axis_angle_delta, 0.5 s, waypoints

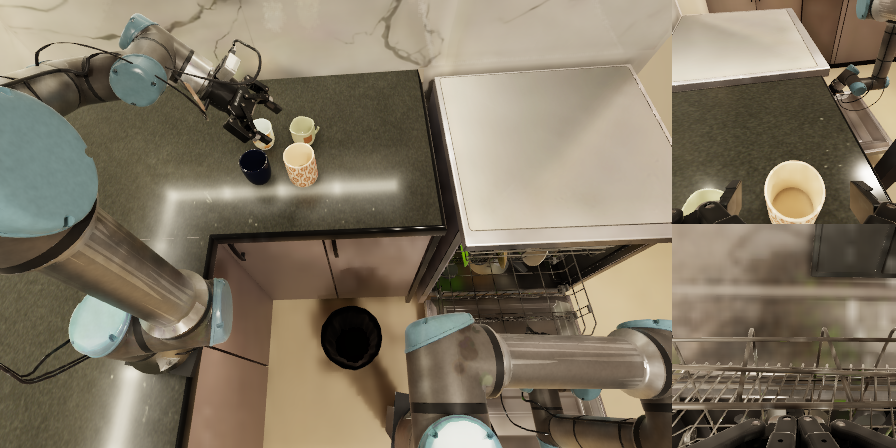R 425 -639 340, 56 20 -80, -35 94 0, 1. L 502 205 1045, 11 -69 -72, -99 -16 0, 88. Camera 33 -155 1662, 40 21 -89, 33 -94 -7

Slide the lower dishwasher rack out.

right position: -3.8 -1.3 0.0; rotation: -0.70 0.17 -0.69 0.1; gripper: 0.0
left position: 0.0 0.0 0.0; rotation: -1.00 0.01 0.05 0.1
